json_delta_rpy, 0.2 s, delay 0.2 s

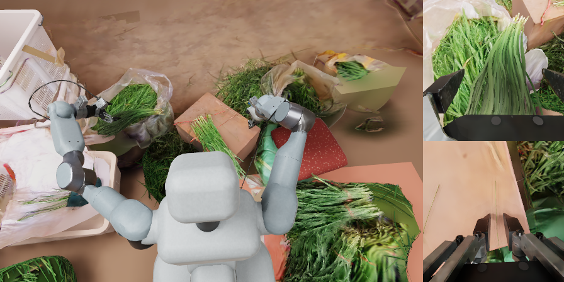R 630 -295 278, 18 10 -98, 48 -88 -1, 19. L 681 469 470, 49 -53 -69, -83 -52 -19, 101. Camera -141 -15 1505, 49 -2 -87, -8 -100 -2

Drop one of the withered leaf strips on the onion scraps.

{"right": {"position": {"x": 0.2, "y": 0.2, "z": -1.1}, "rotation": {"roll": 0.2, "pitch": 0.2, "yaw": -0.2}, "grip": 0.13}}
